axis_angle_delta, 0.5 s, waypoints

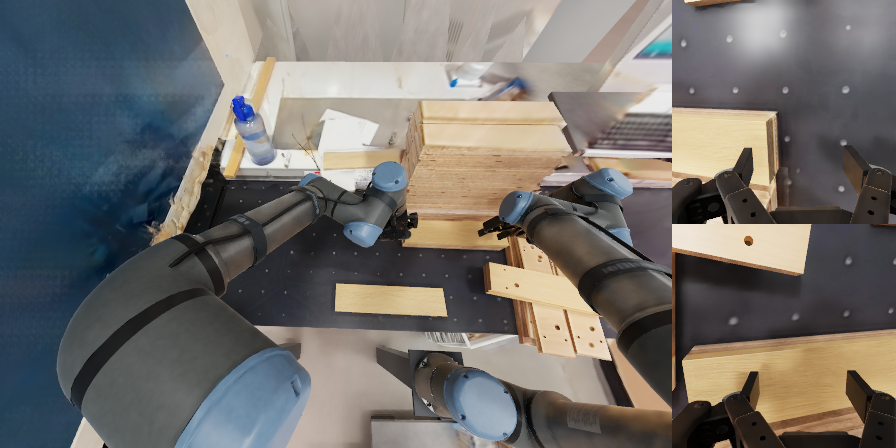R 435 -501 116, 0 26 -96, 1 96 26, 73. L 437 -181 120, 0 -26 -97, 1 97 -26, 75. Camera 116 -3 811, 44 3 -90, 4 -100 -1

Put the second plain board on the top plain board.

right position: 3.1 -8.0 -0.6; rotation: -0.20 0.98 -0.04 0.2; gripper: 7.3
left position: 3.1 -7.8 -0.7; rotation: 0.86 0.46 0.20 0.2; gripper: 7.5
